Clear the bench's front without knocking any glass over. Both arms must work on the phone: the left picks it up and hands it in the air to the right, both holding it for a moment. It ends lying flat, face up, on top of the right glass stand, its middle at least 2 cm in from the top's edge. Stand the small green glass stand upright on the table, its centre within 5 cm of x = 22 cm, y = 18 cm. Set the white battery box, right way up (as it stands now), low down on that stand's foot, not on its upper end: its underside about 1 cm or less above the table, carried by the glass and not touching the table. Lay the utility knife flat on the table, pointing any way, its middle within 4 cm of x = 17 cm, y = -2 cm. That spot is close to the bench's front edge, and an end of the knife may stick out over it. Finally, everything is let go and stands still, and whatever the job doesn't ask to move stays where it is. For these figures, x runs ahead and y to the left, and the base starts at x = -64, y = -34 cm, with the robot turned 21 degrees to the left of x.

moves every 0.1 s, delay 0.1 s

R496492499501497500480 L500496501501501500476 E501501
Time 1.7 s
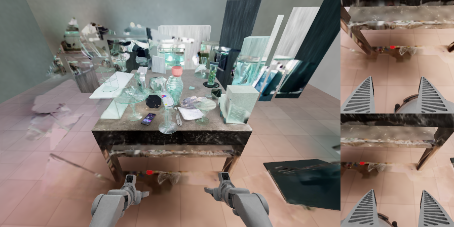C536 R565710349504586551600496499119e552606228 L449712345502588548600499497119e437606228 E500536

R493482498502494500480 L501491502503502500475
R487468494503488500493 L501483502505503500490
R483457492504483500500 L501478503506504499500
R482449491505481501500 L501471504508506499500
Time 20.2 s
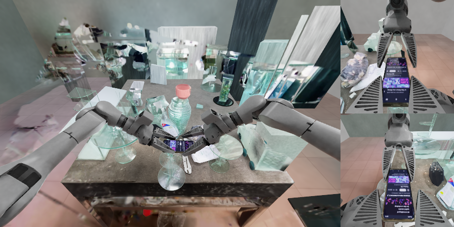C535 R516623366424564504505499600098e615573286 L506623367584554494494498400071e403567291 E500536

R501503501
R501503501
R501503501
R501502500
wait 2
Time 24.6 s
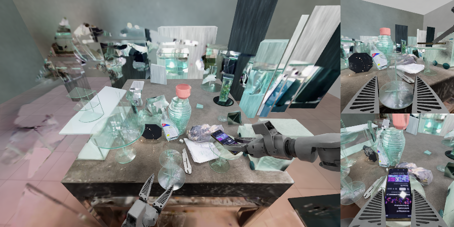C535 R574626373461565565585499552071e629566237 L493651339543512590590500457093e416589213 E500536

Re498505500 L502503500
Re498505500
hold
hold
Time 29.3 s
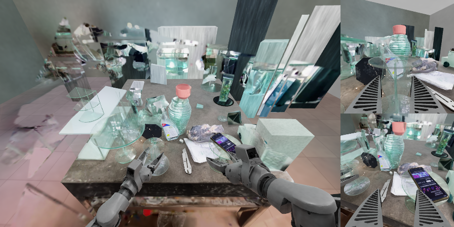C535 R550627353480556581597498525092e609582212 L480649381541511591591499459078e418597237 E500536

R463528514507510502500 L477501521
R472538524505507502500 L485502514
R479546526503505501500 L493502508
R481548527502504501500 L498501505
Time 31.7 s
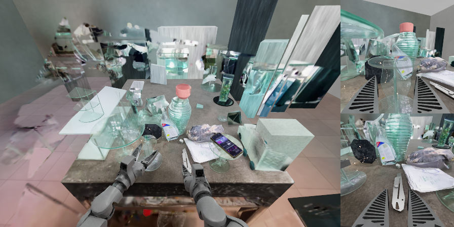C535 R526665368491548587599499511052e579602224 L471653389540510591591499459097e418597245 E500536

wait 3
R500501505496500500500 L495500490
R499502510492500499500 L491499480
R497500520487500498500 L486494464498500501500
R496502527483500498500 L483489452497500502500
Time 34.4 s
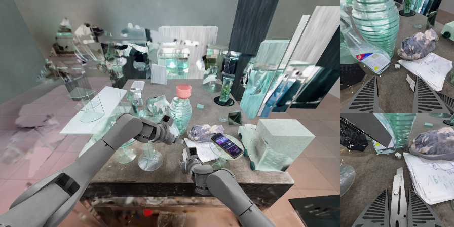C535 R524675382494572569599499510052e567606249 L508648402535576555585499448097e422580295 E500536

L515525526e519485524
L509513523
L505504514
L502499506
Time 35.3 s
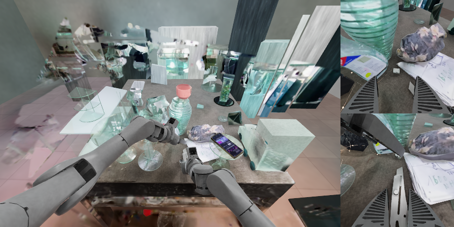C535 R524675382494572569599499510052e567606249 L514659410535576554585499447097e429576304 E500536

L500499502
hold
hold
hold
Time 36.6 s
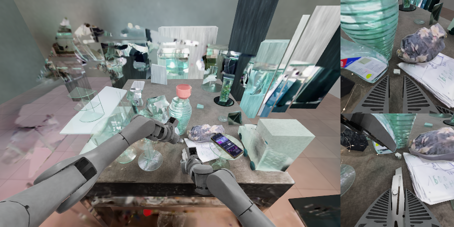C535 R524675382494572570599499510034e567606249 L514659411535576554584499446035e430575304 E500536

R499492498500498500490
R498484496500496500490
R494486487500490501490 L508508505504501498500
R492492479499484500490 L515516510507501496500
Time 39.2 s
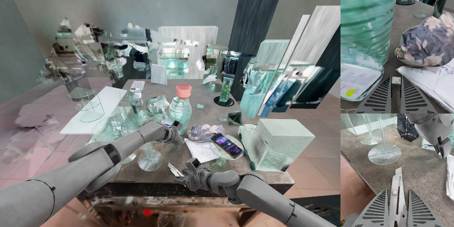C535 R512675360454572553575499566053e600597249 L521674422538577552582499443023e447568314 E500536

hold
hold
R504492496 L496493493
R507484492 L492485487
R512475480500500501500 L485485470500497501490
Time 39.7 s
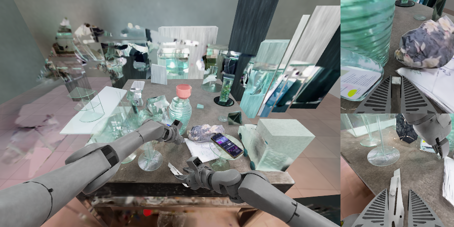C535 R514672360454571554575499566053e602596248 L521671421538576553582498443023e444570312 E500536

R519468472501500502500 L481487455500493501490
R521470466502499502500 L481496442498491500490
R520472464502499503500 L483503437498490500490
R514481468501499503500 L485507435498490501490
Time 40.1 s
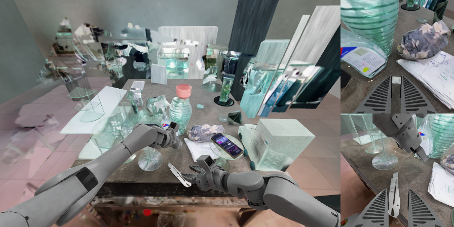C535 R522657354452567557576498565053e612589240 L514663405531575558588499453023e430582297 E500536

R509491472 L487508435498490500490
R503498483 L484508437498490500490e498533438
R499502490e500498491 L479508439498490500490e499528436
R498502495e497501493 L471509447498491500490
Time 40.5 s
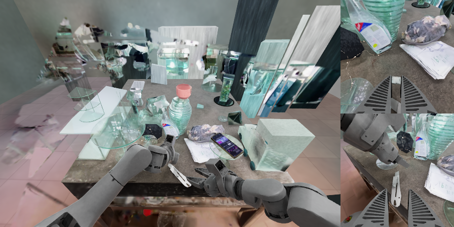C535 R526652347451565557575499566053e619581233 L506663383521576562595499468023e426595275 E500536

R498502495 L462509457499493500490
R499501496 L452509475499496500490
R499501497 L447508488
R500501498 L452509497
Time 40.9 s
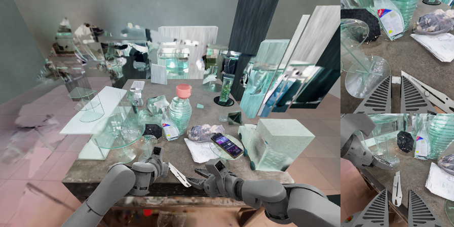C535 R525652346451566557575499566053e618582232 L489665370516576563597499476023e419597258 E500536

L460511499e478488487
L473512500e488493491
L484514500
L492511500
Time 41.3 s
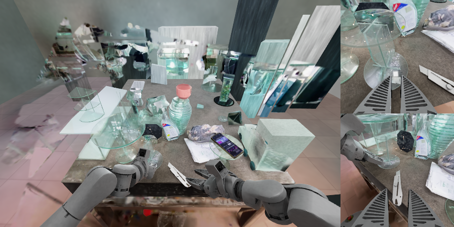C535 R525653346451566557575499566053e618582232 L476668370517576563597498476023e410592253 E500536

L496509500
L498505500
L499502500
hold
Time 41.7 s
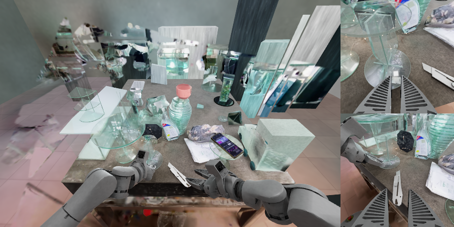C535 R525653346451566557575500566053e618582232 L474672370516576562597499476023e409592253 E500536

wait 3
L499500501500499500517
L499500501500499500517
L500500500500500500516
hold
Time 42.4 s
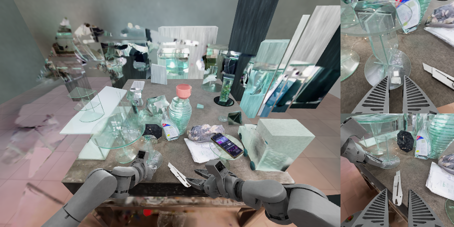C535 R525653346451566557575500566053e618582232 L474672370516576562597499477036e410592253 E500536

hold
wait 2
L499492495
L497484489
L496473477502500499500
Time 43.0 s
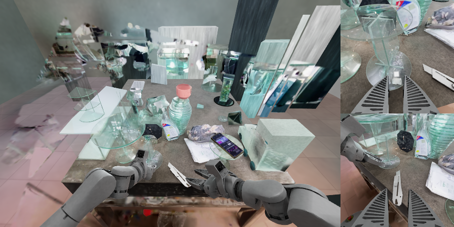C535 R525653346451566557575500566053e618582232 L473669370516576563597499477037e409591251 E500536

L495466468505500499500
L497466463506501498500
L497467464507501498500
L498476471506501498500
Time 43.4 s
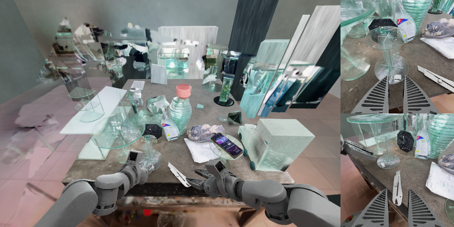C535 R525653346451566557575500566053e618582232 L471654360517570570597499477037e403587238 E500536

L499485477504501499500
L499493487
L500499494e501499491
Le502501495
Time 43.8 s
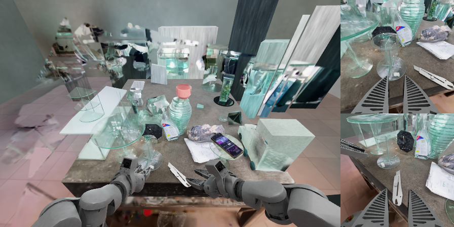C535 R525653346451566557575500566053e618582232 L470648354518566573597499477038e399581229 E500536

L501501498
hold
hold
hold
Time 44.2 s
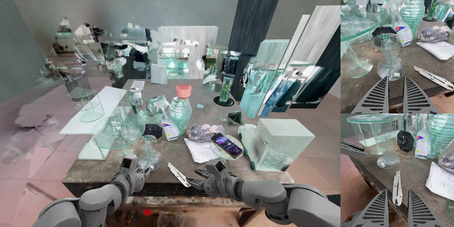C535 R525653346451566557575500566053e618582232 L470648354518566573597499477038e400581228 E500536

hold
hold
hold
hold
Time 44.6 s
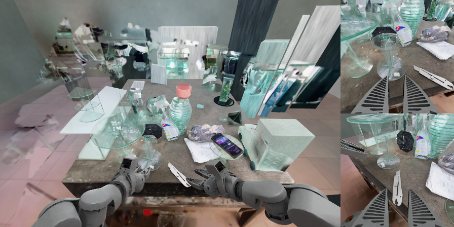C535 R525653346451566557575500566053e618582232 L470648353518566573597499477038e400581228 E500536

hold
hold
hold
hold
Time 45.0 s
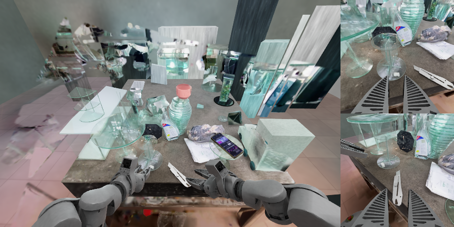C535 R525653346451566557575500566053e618582232 L470649353518566573597499477038e400581228 E500536

hold
hold
hold
hold
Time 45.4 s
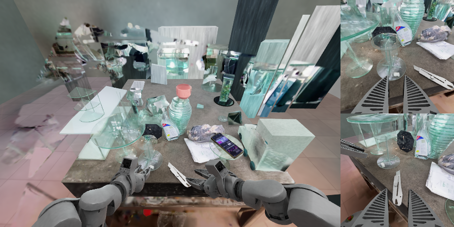C535 R525653346451566557575500566053e618582232 L470649353518566573597499477038e400581228 E500536

done
